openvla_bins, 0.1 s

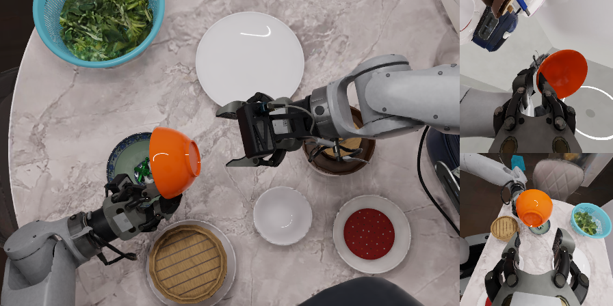R -6 -19 861, -88 23 41, -20 -97 12, 69. L -92 61 935, 90 -45 -2, -40 -80 -45, 4. Camera 1153, 0 -22 -98

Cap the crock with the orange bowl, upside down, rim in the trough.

128 128 129 128 128 128 147 133 126 126 127 136 124 0
